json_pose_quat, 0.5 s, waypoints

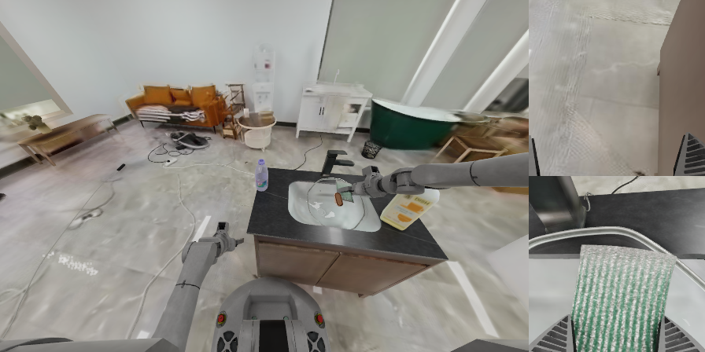R 617 -413 23, 58 12 -81, -5 -98 -18, 70. L 447 212 -181, 51 -3 -86, -1 -100 3, 119. Base. Camera 51 26 641, 75 0 -66, 0 -100 0
{"right": {"position": [0.617, -0.413, 0.023], "rotation": [0.077, -0.949, 0.049, -0.302], "gripper": 0.070}, "left": {"position": [0.447, 0.212, -0.181], "rotation": [0.016, 0.964, -0.002, 0.265], "gripper": 0.119}, "base": [0.000, 0.000, 0.000]}

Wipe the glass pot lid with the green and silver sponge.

{"right": {"position": [0.610, -0.415, 0.020], "rotation": [0.076, -0.946, 0.050, -0.312], "gripper": 0.067}, "left": {"position": [0.447, 0.212, -0.182]}, "base": [0.001, 0.000, 0.002]}
